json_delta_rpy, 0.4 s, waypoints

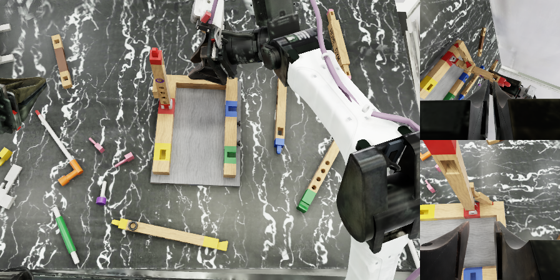R 444 10 176, 7 92 -40, 100 -7 2, 31. L 333 255 283, 85 -14 -50, 49 -12 86, 0. Camera 61 -27 803, 34 0 -94, 4 -100 2

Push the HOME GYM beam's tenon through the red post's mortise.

{"right": {"position": {"x": 26.7, "y": -44.1, "z": -30.0}, "rotation": {"roll": -4.3, "pitch": 1.9, "yaw": -10.1}}, "left": {"position": {"x": -4.8, "y": 13.5, "z": -27.5}, "rotation": {"roll": 1.9, "pitch": 4.9, "yaw": 1.9}}}
